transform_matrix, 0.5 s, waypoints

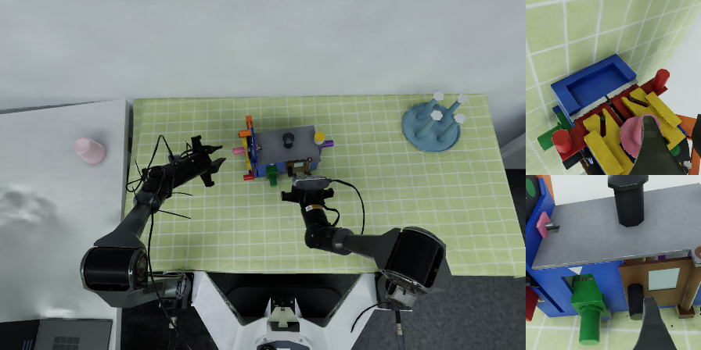R 301 -64 105, 86 15 -50, 9 -99 -14, 33. L 367 178 138, 60 -48 -63, 78 20 59, 30. Camera -4 -1 999, 33 5 -94, 0 -100 -6
right matrix: 0.509 0.091 0.856 0.301 -0.074 -0.986 0.149 -0.064 0.858 -0.139 -0.495 0.105; gripper: 0.033
left matrix: 0.162 0.780 0.605 0.367 0.854 0.196 -0.482 0.178 -0.495 0.594 -0.634 0.138; gripper: 0.030

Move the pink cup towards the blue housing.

right matrix: 0.509 0.090 0.856 0.301 -0.073 -0.986 0.148 -0.064 0.858 -0.138 -0.495 0.105; gripper: 0.032
left matrix: -0.062 0.788 0.612 0.382 0.787 0.416 -0.456 0.264 -0.614 0.453 -0.646 0.138; gripper: 0.041
